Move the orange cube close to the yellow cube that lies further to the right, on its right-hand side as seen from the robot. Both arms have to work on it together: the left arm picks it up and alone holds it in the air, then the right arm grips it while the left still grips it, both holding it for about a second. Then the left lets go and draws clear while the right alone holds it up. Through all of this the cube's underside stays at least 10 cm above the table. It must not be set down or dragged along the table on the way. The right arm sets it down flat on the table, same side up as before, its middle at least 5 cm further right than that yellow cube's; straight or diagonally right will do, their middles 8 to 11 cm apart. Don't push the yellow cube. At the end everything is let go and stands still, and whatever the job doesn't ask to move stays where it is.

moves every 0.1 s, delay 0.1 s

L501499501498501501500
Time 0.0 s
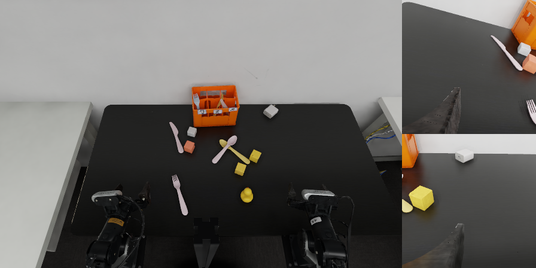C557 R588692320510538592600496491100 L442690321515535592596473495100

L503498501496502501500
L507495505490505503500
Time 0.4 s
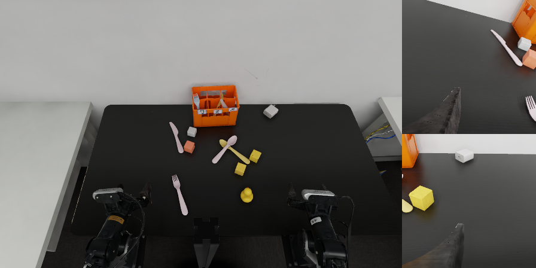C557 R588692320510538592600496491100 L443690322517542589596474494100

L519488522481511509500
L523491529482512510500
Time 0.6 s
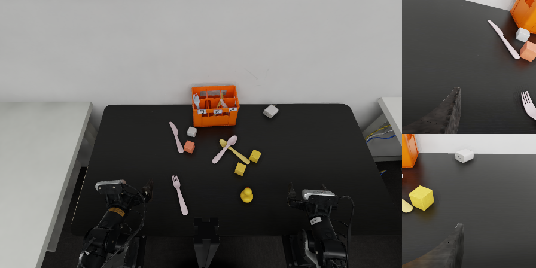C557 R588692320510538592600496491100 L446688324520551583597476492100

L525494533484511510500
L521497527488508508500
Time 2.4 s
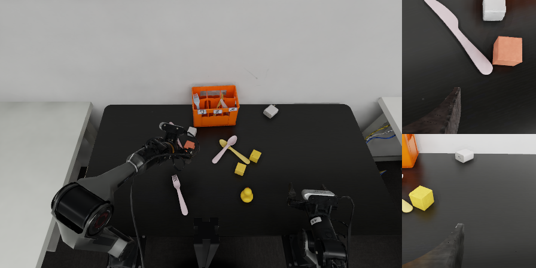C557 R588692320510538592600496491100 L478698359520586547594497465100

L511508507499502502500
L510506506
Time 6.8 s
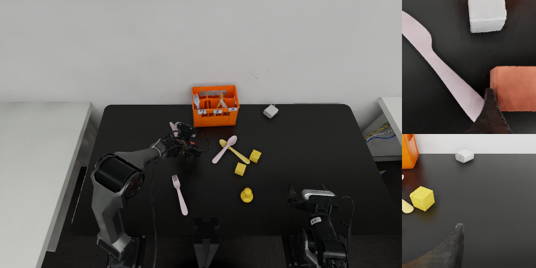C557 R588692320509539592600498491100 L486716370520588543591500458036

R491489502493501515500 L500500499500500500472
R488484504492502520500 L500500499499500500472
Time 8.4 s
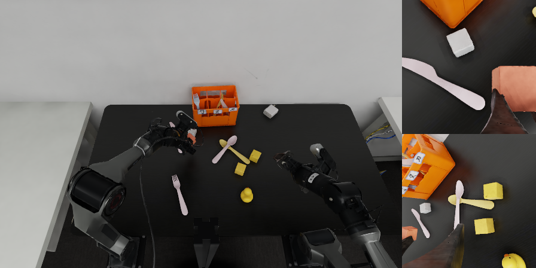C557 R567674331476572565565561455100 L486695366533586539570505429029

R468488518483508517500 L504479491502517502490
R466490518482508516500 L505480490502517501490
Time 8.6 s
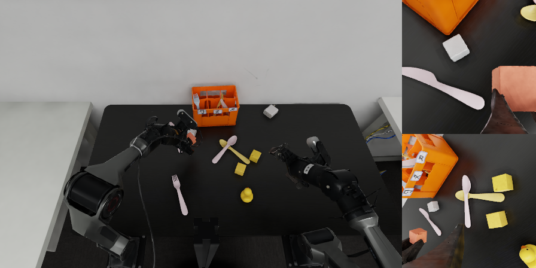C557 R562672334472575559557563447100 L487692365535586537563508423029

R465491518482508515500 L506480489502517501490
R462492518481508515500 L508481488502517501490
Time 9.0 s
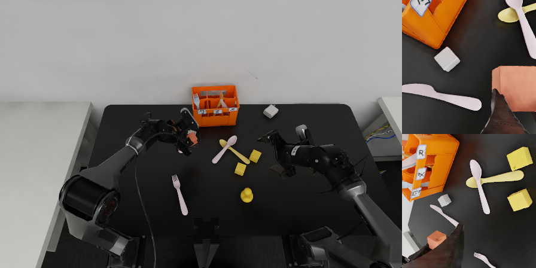C557 R551670341464581547540559430100 L489687362540586532547511413029

R458496516480509513500 L514485486502517501490
R456498515480509512500 L517487486502517501490
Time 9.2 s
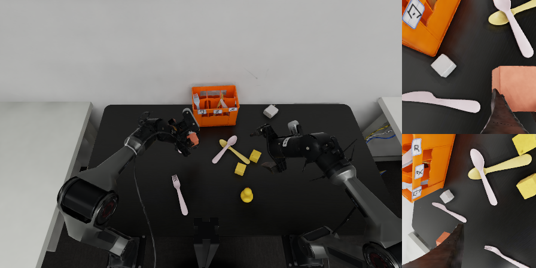C557 R545669344460583540532553422100 L490685361542585530540513409029

R455500514480509511500 L520489485502517501490
R467500509485506507500 L517492488501513501490
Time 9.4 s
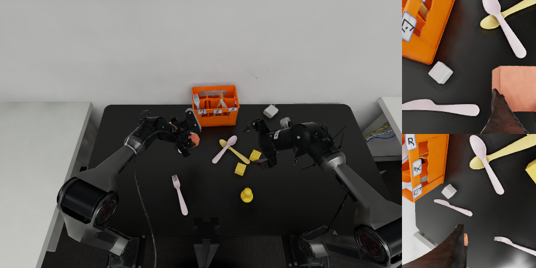C557 R538669348457584533525547415100 L492683359544585528531514406029

R470501507486505506500 L518493489501512501490
R471502505486505505500 L518494490501511501490
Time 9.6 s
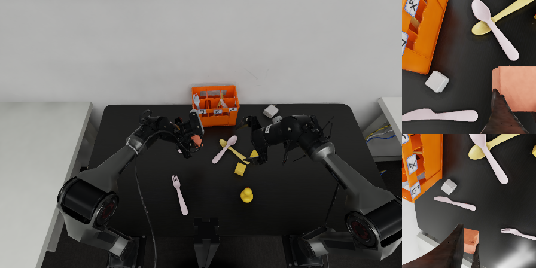C557 R532669350455584528519540411100 L494682358545585526524516404029

R470502506487505506500 L519496490501511501490
R477501503490504504500 L514499491500508501490
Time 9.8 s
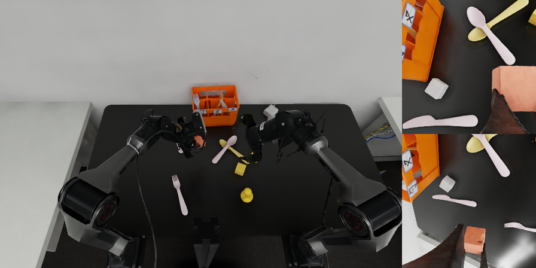C557 R528670351453585524516535408100 L497680357547585525520518404029

R481501502491502503500 L514501492499507500490
R482501501492502503500 L514502493499506500490
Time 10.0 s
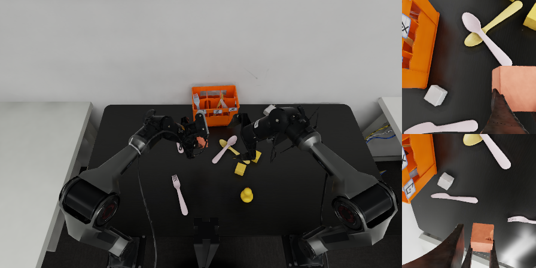C557 R525670352452585521512530406100 L498680356547585524516519403029

R483502501492502502500 L514501493499505500490
R485502500493502502500 L513501493499505501490
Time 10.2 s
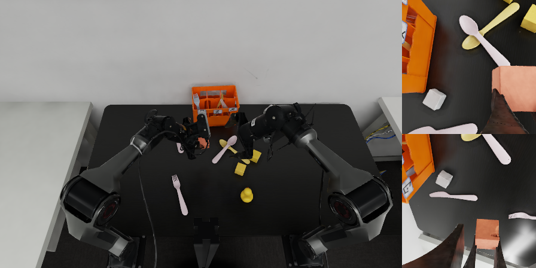C557 R522670352451585519511527404100 L500680356548585523513519403029

R487501500494501502500 L512500494499504501490
R488501500495501502500 L511501495499504501490
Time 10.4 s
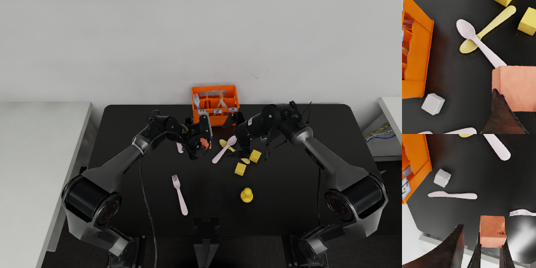C557 R520671353450585517509524403100 L502680355548585522511519403029

R488501500495501502500 L509501495498504501490
R488501500495501502500 L508502495498503501490
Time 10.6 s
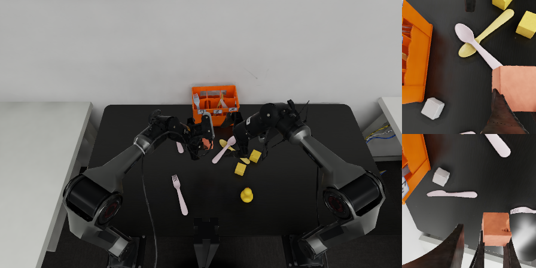C557 R519671353450585516508523403100 L503680355549584522510519402029

R490500499496500501500 L507502495499503501490
R493500499497500501500 L505502495
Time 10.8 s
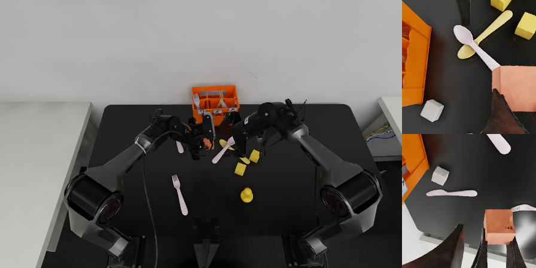C557 R518671353449585515507521402100 L504680355549585521509519402029

R495500498 L504502496
R497500499 L503502497
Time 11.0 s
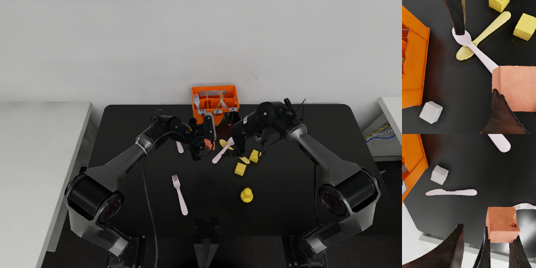C557 R517671353449585514507520402100 L505680354549585521509519402029

R497500499 L502502497
R497500499 L502502497
R497500499 L502501498
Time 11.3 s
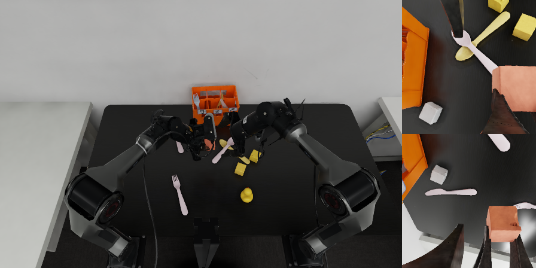C557 R517671353449585514507520402100 L505680354549585521508519402029

R498499499 L501501498
hold
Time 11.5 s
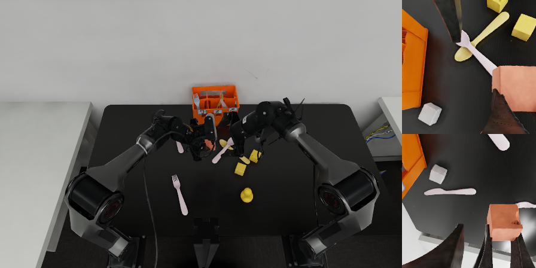C557 R516671353449585513507519402100 L505680354549585520507519402029

hold
hold
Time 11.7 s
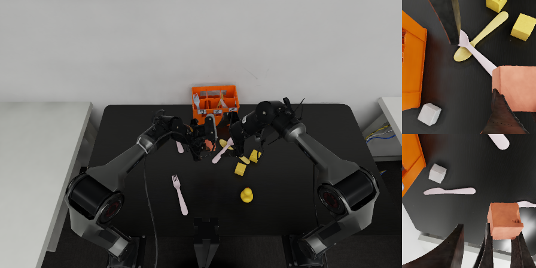C557 R516671353449585513507519402100 L505680353549585520507519402029

hold
hold
R497505501500500500460
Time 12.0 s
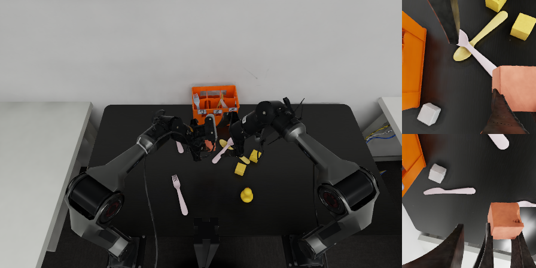C557 R516671353449585513507519402100 L505680353549585520507519402029

R494510501500500500460
R490515502500500500472
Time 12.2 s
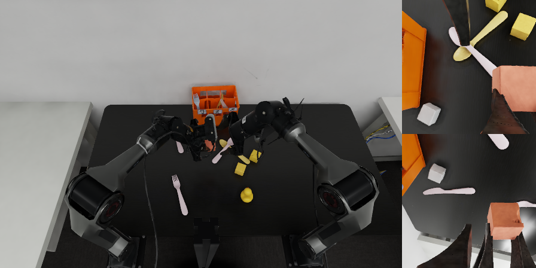C557 R516672353449585512507518402076 L505680353549585520507519402029

R489517504500501500491
R491517504
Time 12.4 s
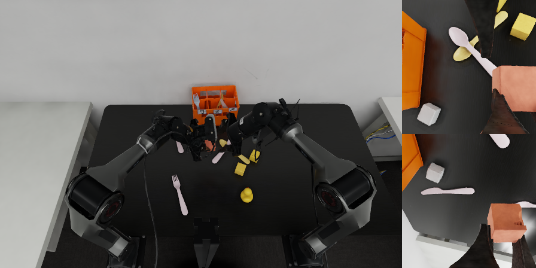C557 R514674353449585512508518402059 L505680353549585520507519402029

R494513503
R495511502
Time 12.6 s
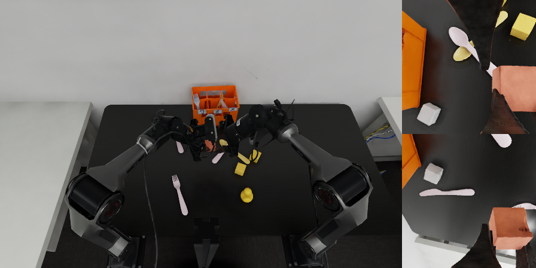C557 R512676354449585512507518402058 L505680353549585520507519402029

R496510502
R496510502
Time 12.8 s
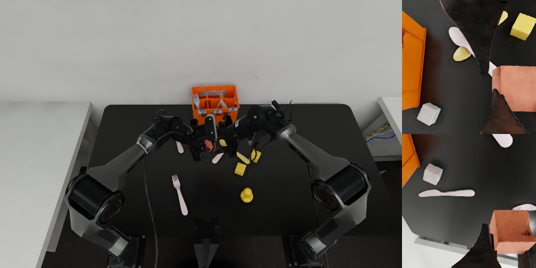C557 R512677354449585512507518402058 L505680353549585520507518402029

R496510503
R495510503
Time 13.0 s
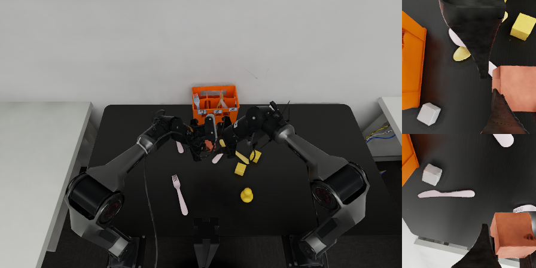C557 R511679354449585512507518402058 L505680353549585520507518402029

R496509502
R498507501
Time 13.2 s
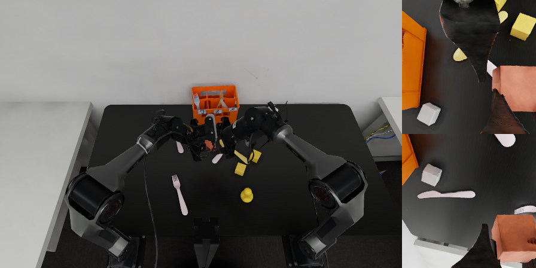C557 R510680354449585512507518402058 L505680353549585520507518402029

R500504501
R500503501
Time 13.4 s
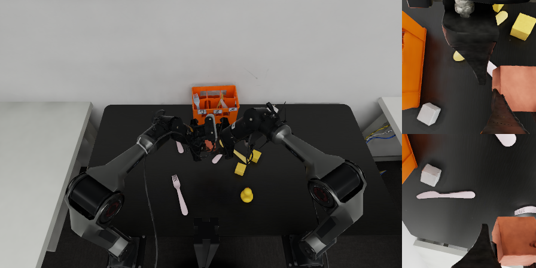C557 R510681354449585512507518402058 L505680353549585520507518402029

R500503501
R501503501
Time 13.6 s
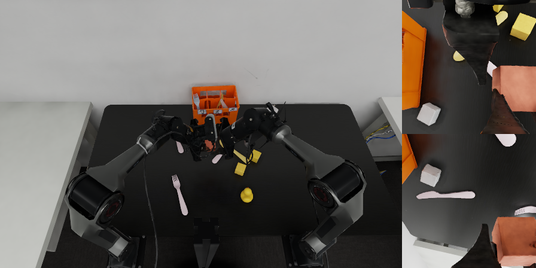C557 R510681354449585512507518402058 L505680353549585520507518402029

R501502501
hold
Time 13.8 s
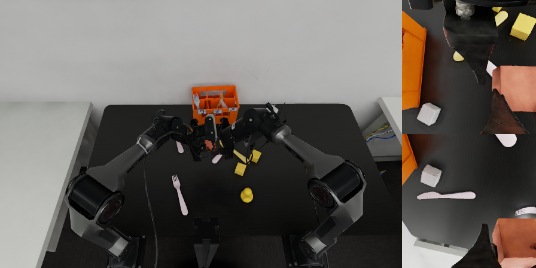C557 R510681354449585512507518402058 L505680353549585520507518402029

hold
hold
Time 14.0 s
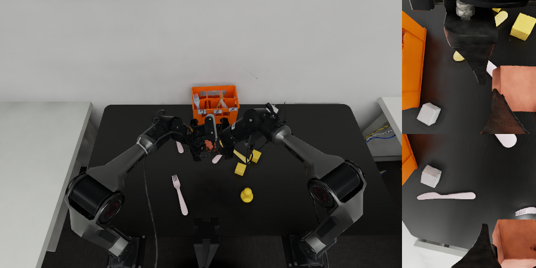C557 R510681354449585512507518402058 L505680353549585520507518402029

R500500500501500500460
R500500500501500500460
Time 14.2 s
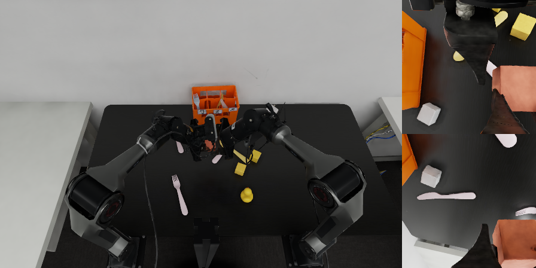C557 R510681355449585512506518402051 L505680353549585520507518402029

R500500500500500500460
R500499500500500500470
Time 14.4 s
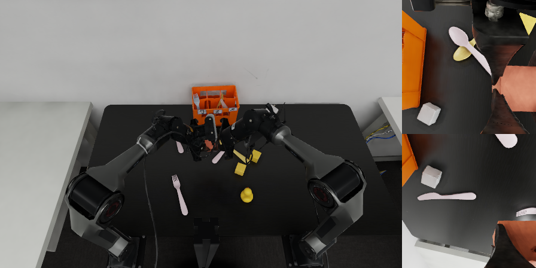C557 R510682355449585513506518402031 L505680353549585520507519402029

R500499500500499500471
R500499500500499500471
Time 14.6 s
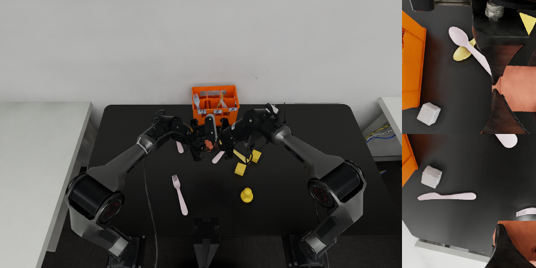C557 R510682355449585513506518402030 L505680353549585519507518402029

hold
hold
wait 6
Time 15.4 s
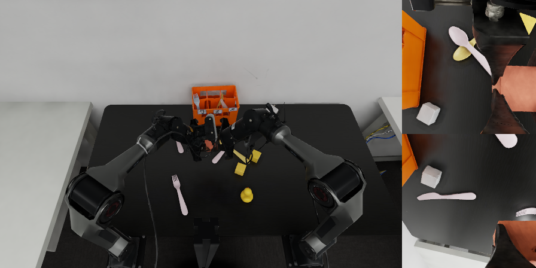C557 R510682355449585512507518402030 L505680353549585519507518402029

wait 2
L500500500500500500540
L500500500500500500540
L500500500500500500534
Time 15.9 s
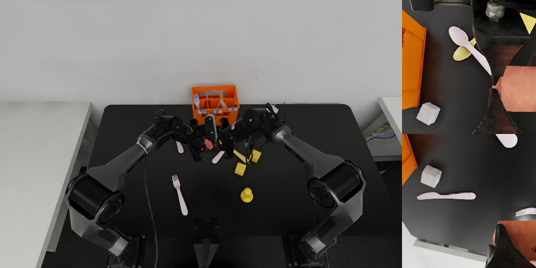C557 R509681355449585512507518402030 L505680353549585519507518402045

L500500500500500500514
hold
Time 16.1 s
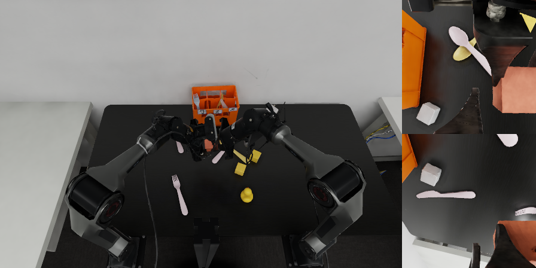C557 R509681354448585512508519402030 L505680353549585519507518402068

hold
hold
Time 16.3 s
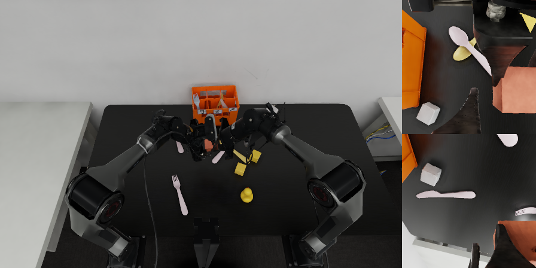C557 R509681354448585512508519402030 L505680353549585519507518402069

hold
hold
hold
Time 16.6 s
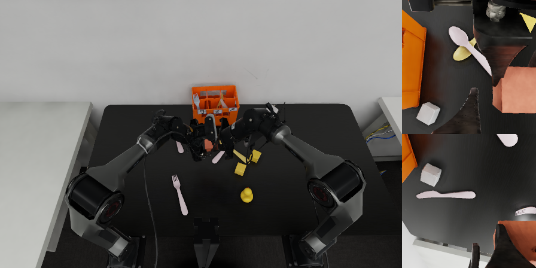C557 R509681354448585512508519402030 L505680353549585519507518402069

L495492498
L491484496
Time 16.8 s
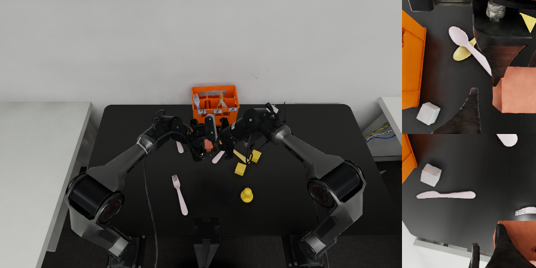C557 R509681354448585512507518402030 L505680353549585519507518402069

L483474493501500498500
L477466491502500496500
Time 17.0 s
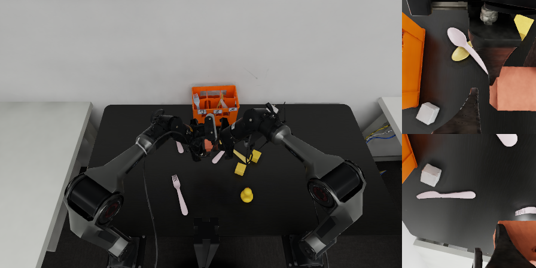C557 R509681354448585512507518402030 L504678352549585519507518402069

L474465491503500494500
L476467489502500493500
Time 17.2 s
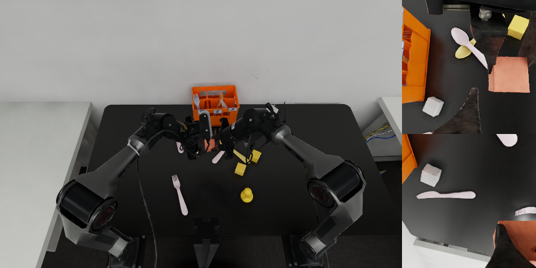C557 R509681354448585512507518402030 L501672352551584521507520402069

R509501501 L479473489502500493500
R517501503 L480478488501500494500
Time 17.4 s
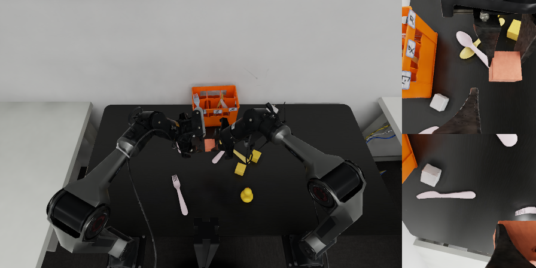C557 R509681354449585512507518402030 L497666351554581523508522403069

R529501504500504500490 L484484490500500495500
R538498505499506501490 L487488491499499496500
